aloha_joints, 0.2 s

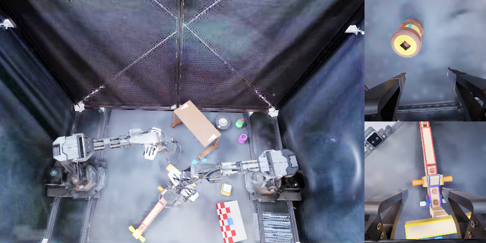R joints 4 9 1 15 59 -46, -87 1 175, -24 33 -91, 71 70 6, 57. L joints 18 8 10 10 75 25, 147 130 126, 15 12 -98, -97 20 -13, 60. Camera -228 6 1245, 42 -3 -91, 1 -100 3
[0.308, 0.143, 0.177, 0.181, 1.313, 0.428, 0.99, 0.072, 0.161, 0.026, 0.264, 1.026, -0.804, 0.93]

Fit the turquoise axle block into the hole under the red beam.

[0.313, -0.103, 0.435, 0.129, 1.055, 0.351, 1.00, 0.113, 0.375, -0.190, 0.335, 1.004, -0.841, 0.95]
